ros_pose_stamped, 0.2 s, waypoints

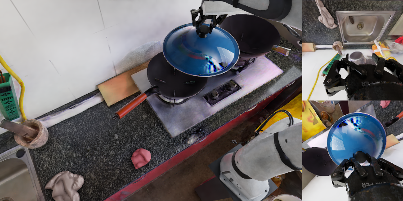R 483 -540 411, 0 1 -100, 43 90 1, 47. L 349 511 412, 48 0 -88, 0 100 0, 88. Camera 51 -23 971, 42 -26 -87, -53 -85 0
right_pose: {position: {x: 0.4829, y: -0.5401, z: 0.4110}, orientation: {x: -0.219, y: -0.976, z: -0.004, w: 0.000}}
right_gripper: {position: 0.0470}
left_pose: {position: {x: 0.3487, y: 0.5112, z: 0.4117}, orientation: {x: -0.002, y: 0.969, z: 0.000, w: 0.249}}
left_gripper: {position: 0.0878}

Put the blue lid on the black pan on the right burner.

right_pose: {position: {x: 0.4847, y: -0.5802, z: 0.4106}, orientation: {x: -0.217, y: -0.976, z: -0.005, w: -0.002}}
right_gripper: {position: 0.0065}
